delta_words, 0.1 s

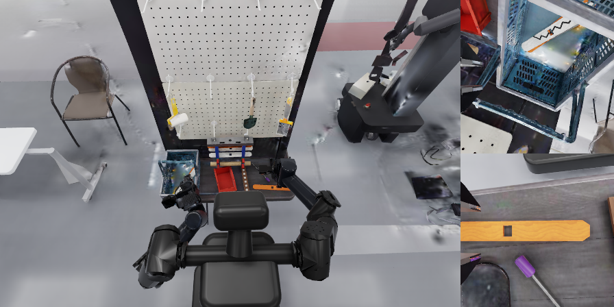R 275 1272 663, 0 100 1, 6 -1 100, 46. L -220 1078 587, -14 57 81, -39 -78 48, 21. Camera 1342, -1 82 57, 100 1 0

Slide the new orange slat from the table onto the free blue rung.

R left 1 down 9 near 1 tipaway 0 open 1 L right 0 open 1
